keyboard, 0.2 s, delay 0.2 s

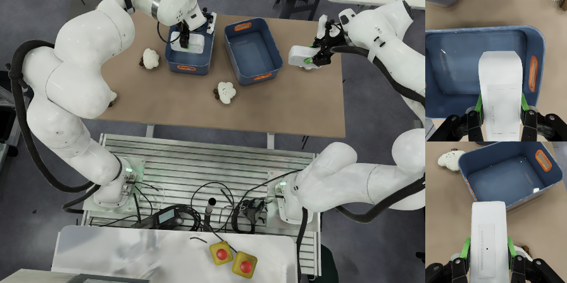R 387 931 622, -58 81 9, 16 0 99, 47. L -95 968 710, -1 100 0, -11 0 -99, 47. Camera 1115, 1 96 28, 100 -1 0

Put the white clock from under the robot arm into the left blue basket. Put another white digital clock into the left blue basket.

R> a16 w6 x39 L> f25 x40
